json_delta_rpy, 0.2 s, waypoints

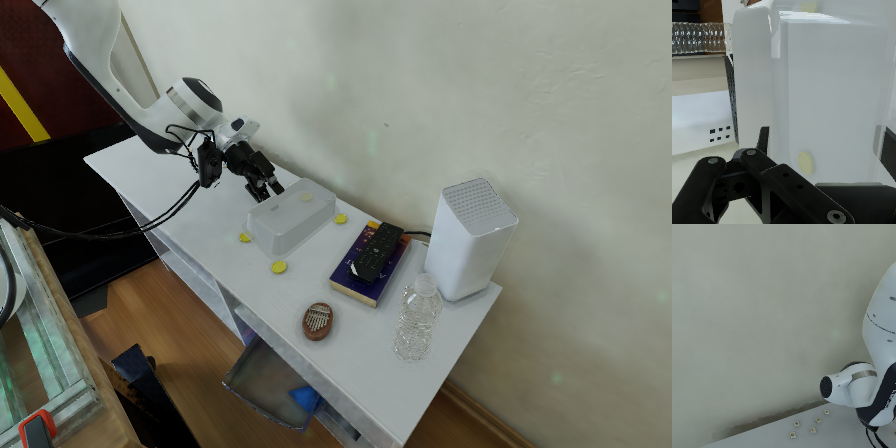R 517 -40 65, 1 -89 -46, 0 46 -89, 78. Camera 191 -573 577, 50 51 -70, 70 -72 -3

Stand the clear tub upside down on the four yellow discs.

{"arm": {"position": {"x": -1.6, "y": 1.4, "z": -11.0}, "rotation": {"roll": -0.6, "pitch": -0.5, "yaw": 0.1}, "grip": 0.43}}
